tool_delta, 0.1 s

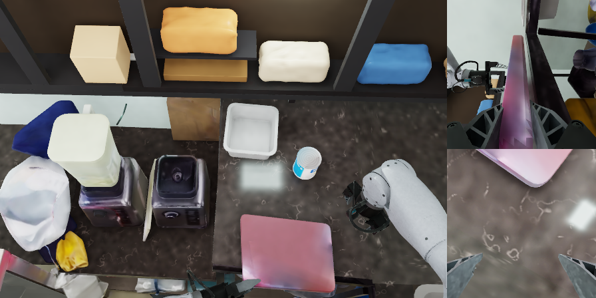R 382 1127 355, 0 100 0, -50 -1 87, 82. L 94 1166 187, 92 2 38, -1 100 -3, 24. Camera 1437, 0 89 45, 100 0 0

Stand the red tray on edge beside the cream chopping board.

R500500500500500500501 L490459473505494492476
